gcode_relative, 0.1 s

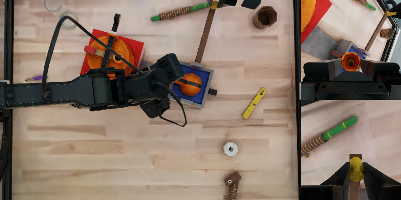R 282 -164 103, -16 4 -99, -28 -96 0, 15. L 91 -28 118, 29 -58 -76, 33 -69 65, 38. Camera -4 4 865, 4 1 -100, -1 -100 -1

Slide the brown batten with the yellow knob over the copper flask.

T1 G91 G1 X0.0 Y0.0 Z0.0 A0.0 B0.0 C0.0 S0.0
T2 G91 G1 X-0.4 Y-1.3 Z-0.8 A1.0 B-0.4 C0.0 S0.0
